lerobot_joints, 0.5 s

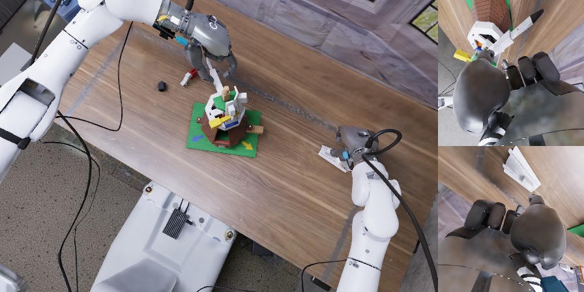R joints -18 -53 -38 -72 -36 14 33, 672 -364 98, 0 -4 -100, -100 1 0, 27, tips -36 -148 237, -34 -182 238, -13 -152 139, 9 -147 136, 26 -157 126. L joints -7 22 38 -49 16 -47 -59, 618 31 281, -24 -27 -93, 75 -67 0, 26, tips -35 141 237, -35 175 237, -12 143 142, 9 141 144, 23 151 131. Camera 318 -134 956, 20 11 -97, 48 -88 0
{"right_j1.pos": -17.7, "right_j2.pos": -53.0, "right_j3.pos": -37.8, "right_j4.pos": -72.2, "right_j5.pos": -35.8, "right_j6.pos": 14.2, "right_j7.pos": 32.7, "right_grip.pos": 29, "right_thumb_x.pos": -36.4, "right_thumb_y.pos": -147.9, "right_thumb_z.pos": 236.6, "right_index_x.pos": -34.2, "right_index_y.pos": -182.4, "right_index_z.pos": 237.9, "right_middle_x.pos": -13.5, "right_middle_y.pos": -151.8, "right_middle_z.pos": 139.2, "right_ring_x.pos": 8.7, "right_ring_y.pos": -147.2, "right_ring_z.pos": 136.1, "right_little_x.pos": 26.3, "right_little_y.pos": -157.0, "right_little_z.pos": 125.7, "left_j1.pos": -6.8, "left_j2.pos": 21.7, "left_j3.pos": 37.5, "left_j4.pos": -49.0, "left_j5.pos": 16.0, "left_j6.pos": -46.8, "left_j7.pos": -58.8, "left_grip.pos": 28, "left_thumb_x.pos": -35.2, "left_thumb_y.pos": 141.0, "left_thumb_z.pos": 237.3, "left_index_x.pos": -34.6, "left_index_y.pos": 174.7, "left_index_z.pos": 236.7, "left_middle_x.pos": -11.8, "left_middle_y.pos": 143.5, "left_middle_z.pos": 142.3, "left_ring_x.pos": 9.2, "left_ring_y.pos": 141.4, "left_ring_z.pos": 143.8, "left_little_x.pos": 23.3, "left_little_y.pos": 151.0, "left_little_z.pos": 131.4}

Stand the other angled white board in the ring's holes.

{"right_j1.pos": -17.5, "right_j2.pos": -50.4, "right_j3.pos": -40.7, "right_j4.pos": -65.3, "right_j5.pos": -38.2, "right_j6.pos": 16.4, "right_j7.pos": 27.2, "right_grip.pos": 32, "right_thumb_x.pos": -36.0, "right_thumb_y.pos": -148.8, "right_thumb_z.pos": 236.3, "right_index_x.pos": -34.1, "right_index_y.pos": -182.2, "right_index_z.pos": 237.8, "right_middle_x.pos": -13.5, "right_middle_y.pos": -151.8, "right_middle_z.pos": 139.1, "right_ring_x.pos": 8.7, "right_ring_y.pos": -147.2, "right_ring_z.pos": 136.1, "right_little_x.pos": 26.3, "right_little_y.pos": -157.0, "right_little_z.pos": 125.7, "left_j1.pos": -2.3, "left_j2.pos": 23.4, "left_j3.pos": 36.9, "left_j4.pos": -54.8, "left_j5.pos": 17.2, "left_j6.pos": -43.9, "left_j7.pos": -56.2, "left_grip.pos": 30, "left_thumb_x.pos": -35.1, "left_thumb_y.pos": 141.4, "left_thumb_z.pos": 237.1, "left_index_x.pos": -34.3, "left_index_y.pos": 174.0, "left_index_z.pos": 236.5, "left_middle_x.pos": -11.9, "left_middle_y.pos": 143.5, "left_middle_z.pos": 142.3, "left_ring_x.pos": 9.2, "left_ring_y.pos": 141.4, "left_ring_z.pos": 143.8, "left_little_x.pos": 23.3, "left_little_y.pos": 151.0, "left_little_z.pos": 131.4}
